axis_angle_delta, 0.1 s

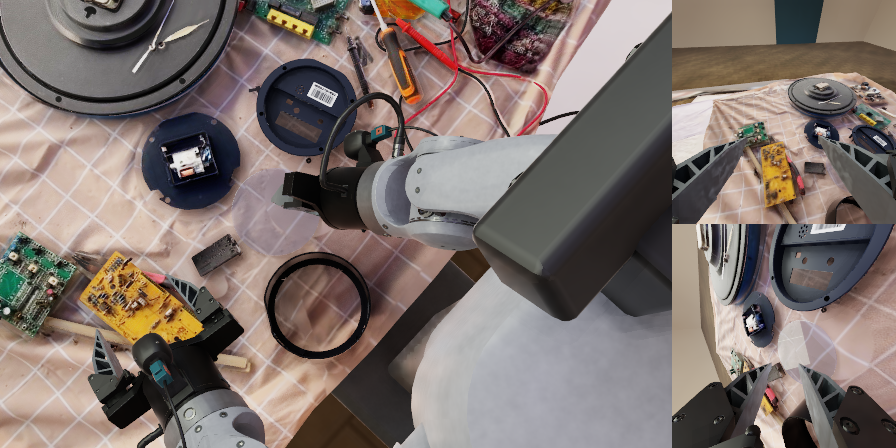R 257 7 60, 54 38 -75, -61 -43 -66, 31. L 265 198 208, 82 -11 -57, -13 -99 0, 83. Camera 87 112 1139, 11 -11 -99, -73 -68 0

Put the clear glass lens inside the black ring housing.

right position: 1.7 1.6 -1.4; rotation: 0.65 -0.70 0.30 0.2; gripper: 3.0
